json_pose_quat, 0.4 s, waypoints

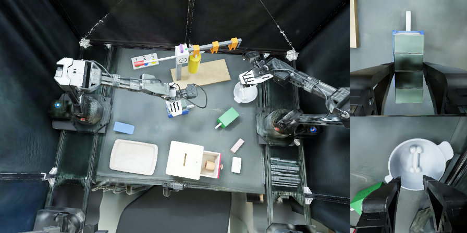R 173 -304 119, 8 6 -99, 31 -95 -3, 33. L 52 33 97, 8 -25 -97, -95 -32 0, 35. Camera -275 21 1054, 27 2 -96, 7 -100 0
{"right": {"position": [0.173, -0.304, 0.119], "rotation": [0.022, -0.986, -0.158, -0.046], "gripper": 0.033}, "left": {"position": [0.052, 0.033, 0.097], "rotation": [0.078, 0.805, -0.578, 0.104], "gripper": 0.035}}

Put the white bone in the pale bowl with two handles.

{"right": {"position": [0.141, -0.240, 0.116], "rotation": [0.128, -0.931, -0.286, -0.188], "gripper": 0.034}, "left": {"position": [0.051, 0.033, 0.097], "rotation": [0.078, 0.805, -0.579, 0.105], "gripper": 0.000}}
